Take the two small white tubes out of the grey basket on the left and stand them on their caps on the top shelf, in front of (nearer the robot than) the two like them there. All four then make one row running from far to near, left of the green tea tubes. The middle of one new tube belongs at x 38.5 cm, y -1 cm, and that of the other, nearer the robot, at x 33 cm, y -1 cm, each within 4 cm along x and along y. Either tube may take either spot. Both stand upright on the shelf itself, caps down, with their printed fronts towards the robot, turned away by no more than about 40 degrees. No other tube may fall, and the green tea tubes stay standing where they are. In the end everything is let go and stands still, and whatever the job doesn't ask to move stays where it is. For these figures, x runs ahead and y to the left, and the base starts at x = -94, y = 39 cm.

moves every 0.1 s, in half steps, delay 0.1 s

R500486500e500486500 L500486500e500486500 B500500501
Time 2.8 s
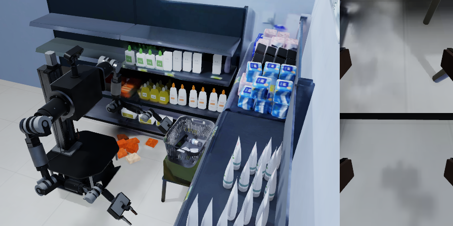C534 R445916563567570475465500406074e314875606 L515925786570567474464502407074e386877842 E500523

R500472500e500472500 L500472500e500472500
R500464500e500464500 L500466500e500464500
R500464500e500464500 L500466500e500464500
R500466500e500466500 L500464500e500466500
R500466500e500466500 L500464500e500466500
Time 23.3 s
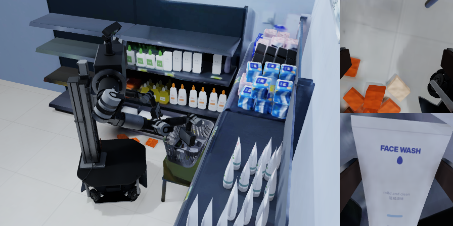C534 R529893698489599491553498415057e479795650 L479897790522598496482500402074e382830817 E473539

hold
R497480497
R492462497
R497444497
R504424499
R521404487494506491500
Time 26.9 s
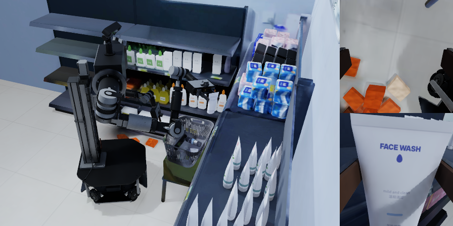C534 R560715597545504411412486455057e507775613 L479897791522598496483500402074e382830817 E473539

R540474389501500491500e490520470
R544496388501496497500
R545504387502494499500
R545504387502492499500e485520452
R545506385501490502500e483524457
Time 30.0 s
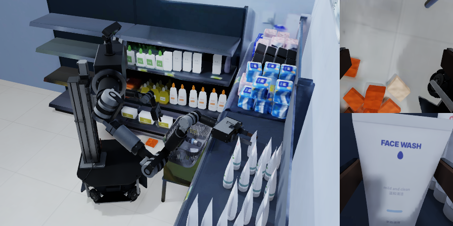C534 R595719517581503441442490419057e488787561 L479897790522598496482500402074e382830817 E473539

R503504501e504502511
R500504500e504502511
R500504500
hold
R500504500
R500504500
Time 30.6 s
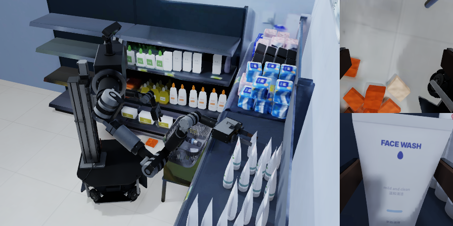C534 R595720518581503441442490419057e488788563 L479897790522598496482500402074e382830817 E473539

R500500500
hold
R500498500
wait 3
R500500500500500500518
R500500500500500500518
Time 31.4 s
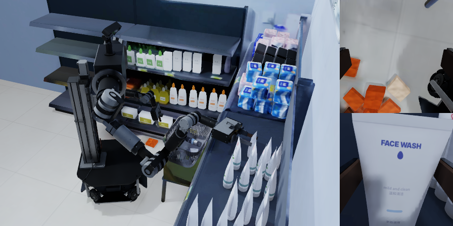C534 R595720518581503441442490419062e488788563 L479897790522598496482500402074e382830817 E473539

R500500500500500500506
hold
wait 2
R484498513500504500500
R469496523500510500500
R457490543500518500500
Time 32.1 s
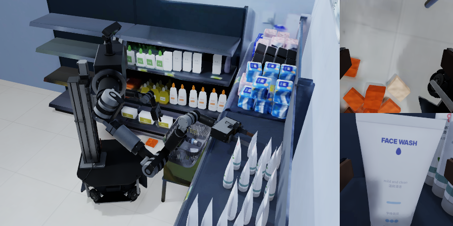C534 R592720519579503439439490421074e489789566 L479897790522598496482500402074e382830817 E473539

R447486560500522500500
R457480591499528498500
R468476614499536498500
R472474623499530498500
R471478626500522500500
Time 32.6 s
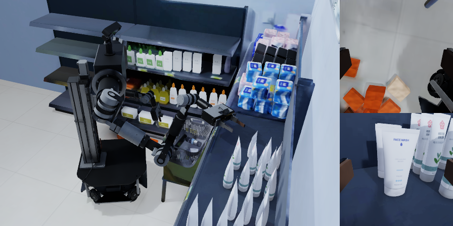C534 R580716541559503419420490441074e497787587 L479897790522598496482500402074e382830817 E473539

R465484622500518500500e517484618
R462486619497514499500e506490616
R458494620500508500500
R455494619500506500500
R456502617499504503500
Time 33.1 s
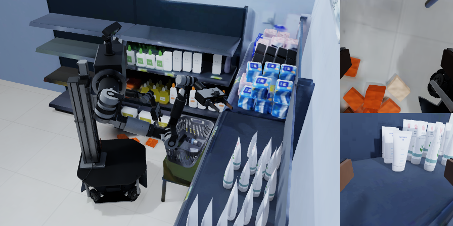C534 R569713574546503411412489454074e501784616 L479897790522598496482500402074e382830817 E473539

R457514618499502507500e472504597
R465536611495498519500e461516591
R472558608494494528500
R483578593493490537500
R493594578492488544500
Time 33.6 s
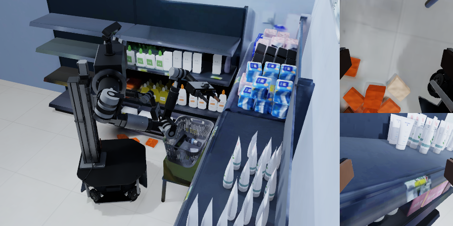C534 R559723604546508411416471454074e493787637 L479897790522598496483500402074e382830817 E473539

R500606565491486549500
R507612555491482553500
R507612555493480552500e473530498
R506610558494478550500e481524490
R506602562494474550500
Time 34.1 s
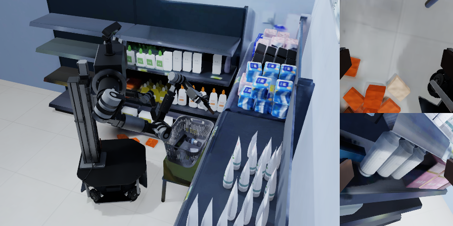C534 R560753622552525419449433446074e482796643 L479897790522598496483500402074e382830817 E473539

R501604568497474551500
R500602571498472548500e487508505
R499598574498470548500e499504496
R499592574500472548500
R497592579501470547500
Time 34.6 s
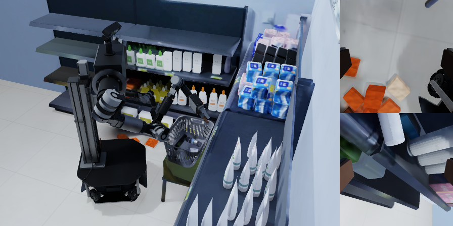C534 R560782641554550432502419442074e477799645 L479897790522598496483500402074e382830817 E473539

R496590581503468546500e504490509
R494590582503470546500e514484503
R495588579503468544500
R494590582505468545500
R491594579504468543500
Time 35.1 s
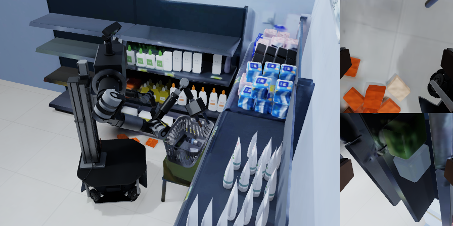C534 R559808664544575450554434448074e477796650 L479897790522598496483500402074e382830817 E473539

R487594576504468543500e517480506
R484598573506468541500e523480499
R487598565506468536500
R481604559507470534500
R477606555508472531500
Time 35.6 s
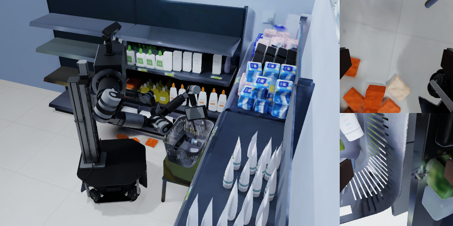C534 R555836685524591466588465469074e479791654 L479897790522598496483500402074e382830817 E473539

R472610548510472526500
R471610540511474522500
R471600529509478518500e502508488
R475584523508482514500e504506488
R484564515506486510500
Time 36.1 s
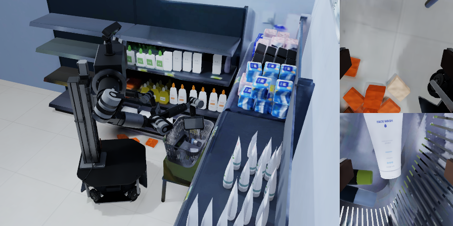C534 R548865697511597480599487490074e478791655 L479897790522598496483500402074e382830817 E473539

R486546514506488509500
R489532511502492506500
R494518507
R497508503
hold
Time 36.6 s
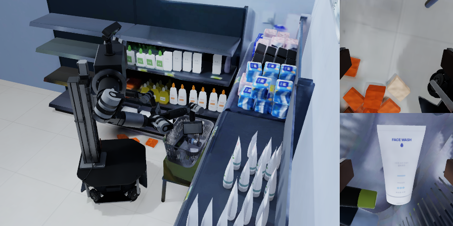C534 R545875700507598483600492498074e479790655 L479897790522598496483500402074e382830817 E473539

hold
hold
R500506489501498502500
R501512480
R501520471
R501528465
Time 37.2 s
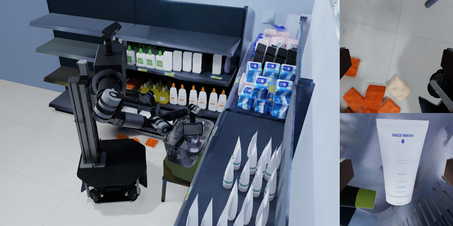C534 R545877697506598484600493499074e478792653 L479897790522598496483500402074e382830817 E473539

R500534468
R500538474498498501500
R501534482
R503530490
R502526495
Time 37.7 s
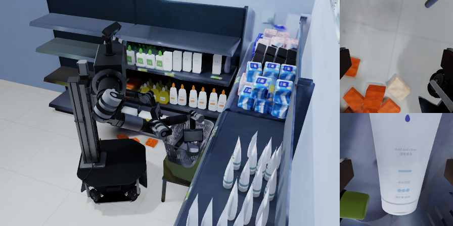C534 R546886690506598483600493499074e478796649 L479897790522598496483500402074e382830817 E473539

R500520496
R500514496
R501512497
R499510498
R499506498
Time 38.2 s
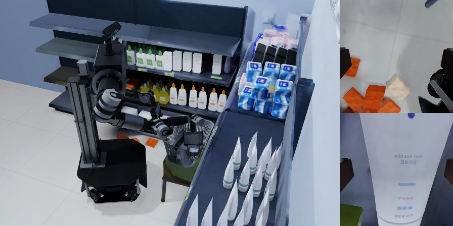C534 R546891689506598483600493500074e479794650 L479897790522598496483500402074e382830817 E473539

hold
hold
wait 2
R500500500500500500494
R500500500500500500494
R500500500500500500488
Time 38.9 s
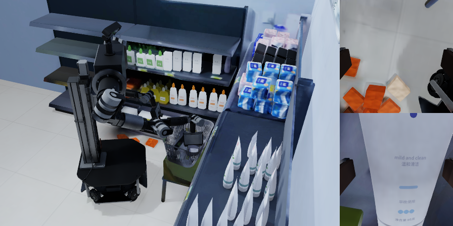C534 R546892689506598483600494500071e479794650 L479897790522598496483500402074e382830817 E473539

R500500500500500500488
R500498500500500500488
R500498500500500500488
R500500500500500500488
R500500500500500500488
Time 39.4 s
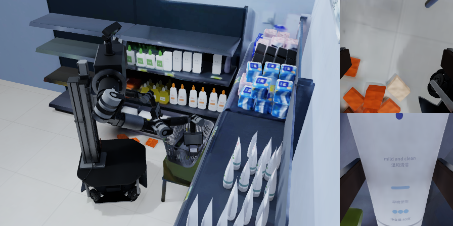C534 R546892689506598483600493500050e479794650 L479897790522598496483500402074e382830817 E473539

R500500500500500500488
R500500500500500500488
R500500500500500500494
R500500500500500500494
R500498500500500500494
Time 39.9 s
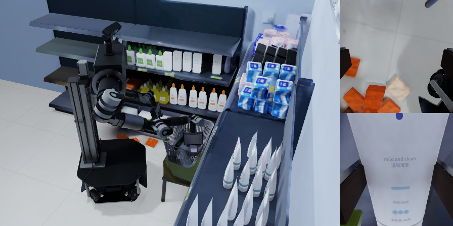C534 R546892689506598483600493500046e479794650 L479897790522598496483500402074e382830817 E473539

R500498500500500500504
hold
hold
R501480502
R499462503
R500440504499502498500
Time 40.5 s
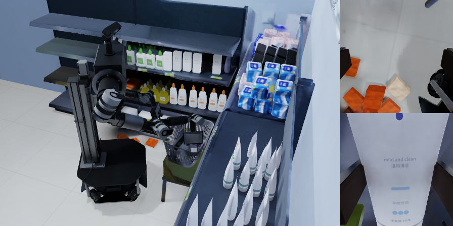C534 R546889689506598483600494499046e479795649 L479897790522598496483500402074e382830817 E473539

R501420504
R512400493497510493500
R520386481492518486500
R525384477491522482500
R530384473490526480500e528482489
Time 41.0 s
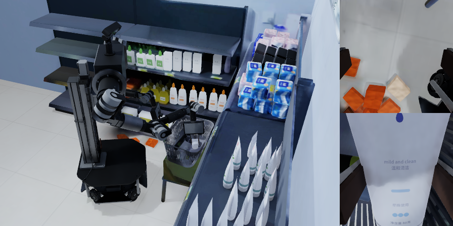C534 R548863687511597477598486489046e478797648 L479897790522598496483500402074e382830817 E473539

R530386467491528478500e530482484
R531384460490528474500
R525388454492530469500
R522392446494532464500
R519396439494534459500
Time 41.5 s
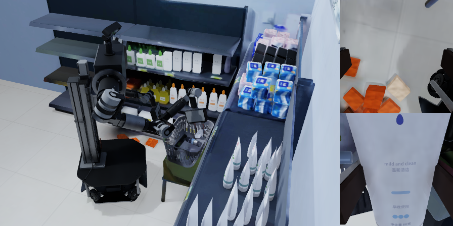C534 R555832675526589464585461464047e483794644 L479897790522598496483500402074e382830817 E473539

R516396438496534457500
R513402435496532457500
R510406434497532456500e519500462
R507410432497532456500e521498461
R509410430497532454500
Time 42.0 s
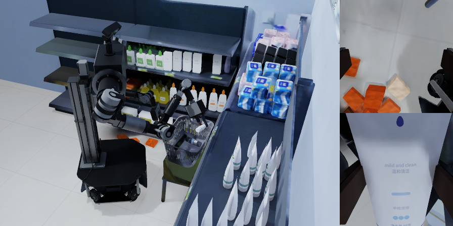C534 R558804657546572448546431444047e486795637 L479897790522598496483500402074e382830817 E473539

R507412431499532453500
R505414431499530453500
R504412434499530453500
R502410435501530454500
R501408437503528454500e507494491
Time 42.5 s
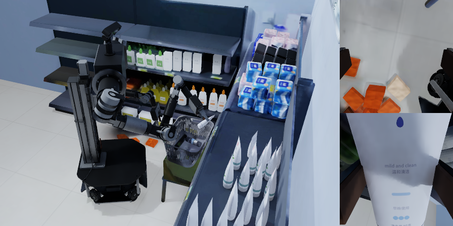C534 R560780638555548431492421439047e491794628 L479897790522598496483500402074e382830817 E473539

R499406438502528452500e503496497
R496408441504526451500
R497404443506524450500
R496402446508524449500
R494400448508522449500e508484510
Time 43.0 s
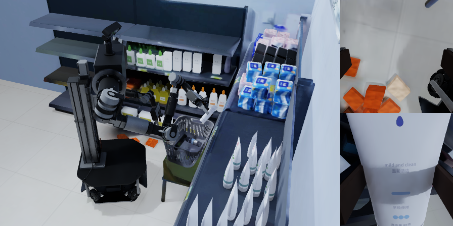C534 R560753621552525418442440445047e496790625 L479897790522598496483500402074e382830817 E473539

R493398449510518449500e503488518
R490404452512516450500
R496404437511514452500
R503406421509512453500e515478490
R512426405509510462500e505494485
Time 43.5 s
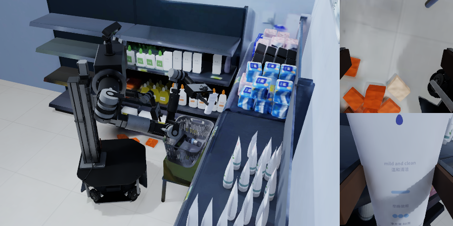C534 R559725605546508412414481453047e501784622 L479897790522598496483500402074e382830817 E473539

R519450396509504473500
R526470386504500483500
R531488382503498492500e494516448
R531500382503494497500e486524454
R531510384502490499500
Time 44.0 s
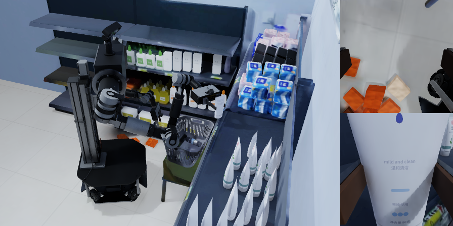C534 R566715575547503412412501453047e501785610 L479897790522598496483500402074e382830817 E473539

R530508380500486500500
R529508379500482500500
R524512376502474499500e469528416
R521514380502468499500e457530407
R521518395500470500500
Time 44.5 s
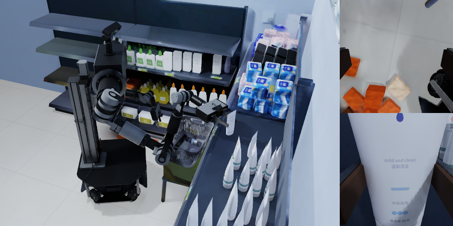C534 R575717544565503424424502435046e495791588 L479897791522598496483500402074e382830817 E473539

R521518412500472500500
R522520435501480502500
R523518454501486502500
R519512471500490500500
R510510481500494500500
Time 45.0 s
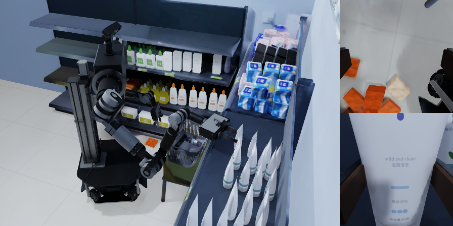C534 R581722525580503440440503420046e485795568 L479897790522598496482500402074e382830817 E473539

R503506492
hold
hold
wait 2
R500502500498500501500
R500504500
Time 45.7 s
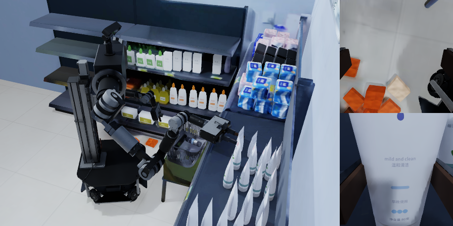C534 R582723523581503441441502419046e483795566 L479897790522598496482500402074e382830817 E473539

R500504500499500503500
R500504500
R498504501
R498506501498500501500
hold
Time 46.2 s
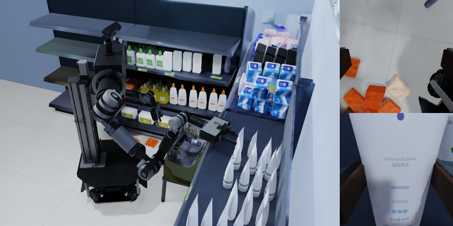C534 R582724523581504441441501419046e482796565 L479897790522598496482500402074e382830817 E473539

R500504500
hold
R500504500
hold
R500502500
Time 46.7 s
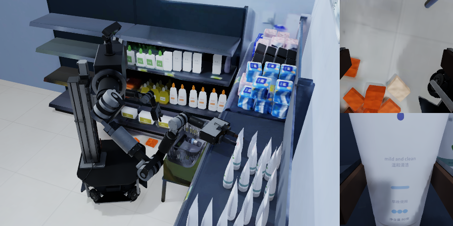C534 R582725523581504441441500419046e481797565 L479897790522598496482500402074e382830817 E473539

R500504500
R500506500
hold
R500500500
hold
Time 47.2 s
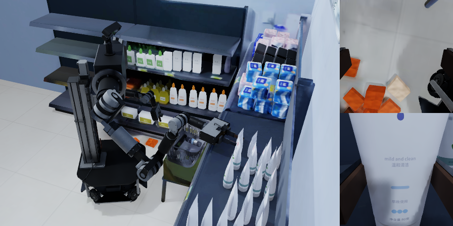C534 R582725523581503441441500419046e481797565 L479897790522598496482500402074e382830817 E473539

R500498500
R502498499
hold
R500498500500500500529
R498498501500500500529
R498500501500500500511
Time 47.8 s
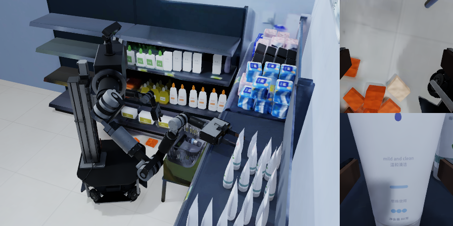C534 R582725523581504441441500419069e481797565 L479897790522598496482500402074e382830817 E473539

hold
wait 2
R489498509500504500500
R477496518500508500500
R466494529500512500500
R455492538500514500500
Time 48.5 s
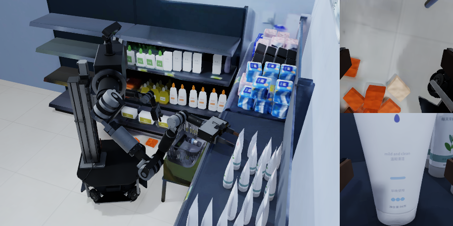C534 R578725525578504437437500422074e483797569 L479897790522598496482500402074e382830817 E473539

R460486561499522498500
R467484578499530498500
R482484578499526498500
R494484569499522498500
R496488555502516499500
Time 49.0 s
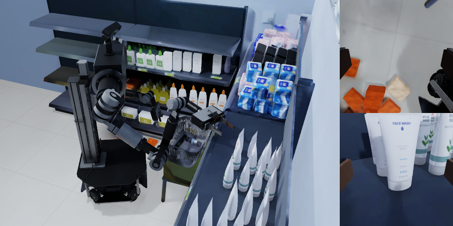C534 R569722542561503421421500439074e490796586 L479897790522598496482500402074e382830817 E473539

R498490544502512499500
R499494529500508500500
R500496517500504500500
R500498506e502500521
Re498502516
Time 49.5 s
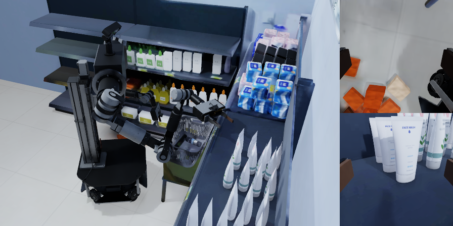C534 R569720551554504416416500446074e495793597 L479897790522598496483500402074e382830817 E473539

hold
hold
hold
hold
hold
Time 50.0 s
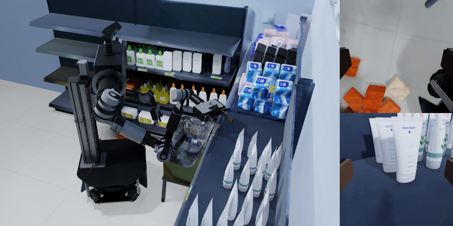C534 R569720551553504416416500446074e495793598 L479897790522598496483500402074e382830817 E473539

hold
hold
hold
hold
hold
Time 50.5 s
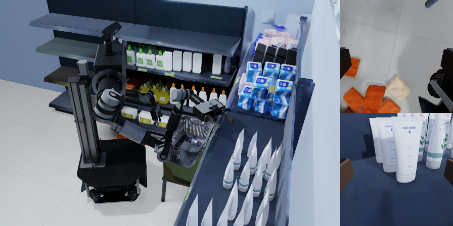C534 R569720551554504416416500446074e495793598 L479897790522598496483500402074e382830817 E473539

hold
hold
hold
hold
hold
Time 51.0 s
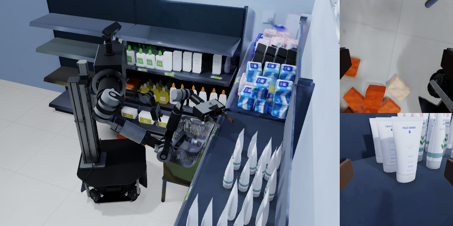C534 R569720551554504416416500446074e495793598 L479897790522598496483500402074e382830817 E473539

done
